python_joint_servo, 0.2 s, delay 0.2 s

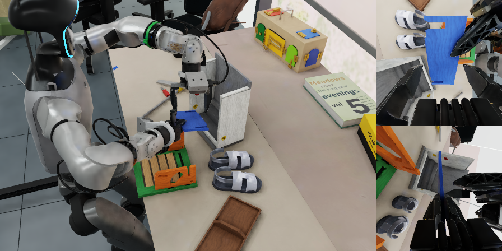R joints -74 -85 97 -39 -20 18 -11, 295 -61 141, 66 68 -33, 9 37 93, 6. L joints -110 24 -86 39 -48 44 -74, 322 -30 160, -8 -38 -92, -100 1 8, 79. Camera 159 -756 767, 16 73 -67, 98 -21 0
right.servo_j([-1.290, -1.491, 1.684, -0.682, -0.351, 0.311, -0.193])
right.gripper.move(0.006)
left.servo_j([-1.918, 0.414, -1.506, 0.683, -0.837, 0.767, -1.292])
left.gripper.move(0.079)

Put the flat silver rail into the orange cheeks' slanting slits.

right.servo_j([-1.385, -1.572, 1.629, -0.650, -0.089, 0.122, -0.052])
right.gripper.move(0.000)
left.servo_j([-1.845, 0.714, -1.335, 0.266, -1.019, 0.918, -0.987])
left.gripper.move(0.080)
